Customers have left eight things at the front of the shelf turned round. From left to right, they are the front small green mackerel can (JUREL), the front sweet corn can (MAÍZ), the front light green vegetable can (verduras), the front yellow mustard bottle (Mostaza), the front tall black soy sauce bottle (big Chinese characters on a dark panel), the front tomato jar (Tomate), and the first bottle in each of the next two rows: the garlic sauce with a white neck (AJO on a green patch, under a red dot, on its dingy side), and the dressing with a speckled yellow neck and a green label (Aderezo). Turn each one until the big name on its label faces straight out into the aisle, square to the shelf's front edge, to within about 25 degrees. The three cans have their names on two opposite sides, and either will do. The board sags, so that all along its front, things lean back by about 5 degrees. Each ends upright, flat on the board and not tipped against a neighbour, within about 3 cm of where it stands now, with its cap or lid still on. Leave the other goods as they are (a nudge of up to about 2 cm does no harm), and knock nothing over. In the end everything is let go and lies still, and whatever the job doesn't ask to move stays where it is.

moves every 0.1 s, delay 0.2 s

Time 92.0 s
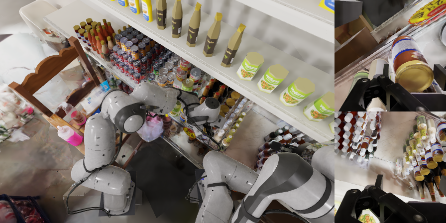C561 R607656296521588542406505535089e533682214 L566768359512599499476504597072e459645331

L505499504
L504498503500499500460
L503498503500499500460
L503498501500499500460
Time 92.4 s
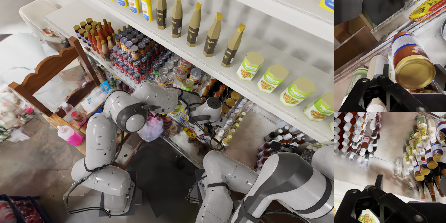C561 R607656296521588542406505535089e533682214 L567769359512599499476504597070e460646331

L502499500500500499460
L499498499500500499460
L496496497500500499460
L496493498500498499460
